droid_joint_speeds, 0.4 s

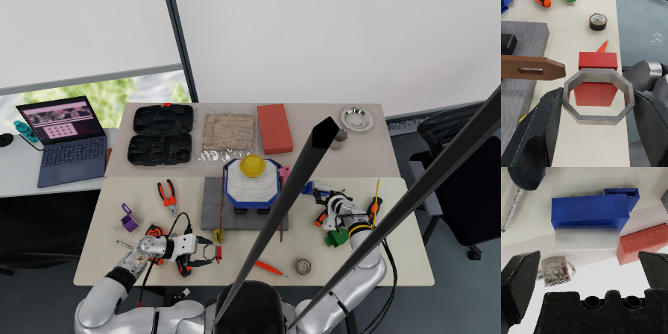R joints -88 -71 114 29 -52 -19 -5, 405 -266 79, 71 10 -69, 9 97 23, 81. L joints -39 111 -56 -26 -69 -18 -57, 185 113 164, 3 -86 -50, -100 -3 -1, 46. Camera -2 0 981, 49 -1 -87, -1 -100 0

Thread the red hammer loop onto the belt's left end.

[0.00, 0.00, 0.00, 0.00, 0.00, 0.00, 0.00, 0.00, -0.06, -0.13, 0.06, 0.09, 0.00, 0.13, -0.03, 0.99]
